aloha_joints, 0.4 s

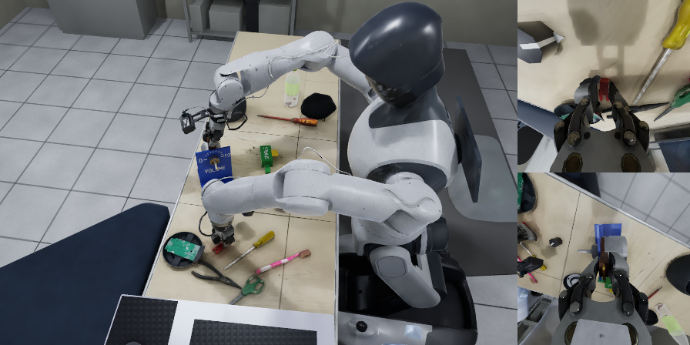R joints 34 -81 -32 -56 37 15 65, 587 -64 187, 28 14 -95, 41 -91 -1, 15. L joints -35 -75 66 -76 58 -45 16, 490 217 17, 2 -1 -100, -78 62 -2, 14. Camera 291 835 1122, 9 -64 -76, -99 -15 1
[-0.619, -1.317, 1.156, -1.334, 1.019, -0.779, 0.285, 0.12, 0.599, -1.409, -0.559, -0.982, 0.646, 0.261, 1.143, 0.13]

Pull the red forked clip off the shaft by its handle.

[-0.618, -1.319, 1.156, -1.330, 1.019, -0.780, 0.291, 0.30, 0.599, -1.411, -0.564, -0.981, 0.641, 0.263, 1.143, 0.00]
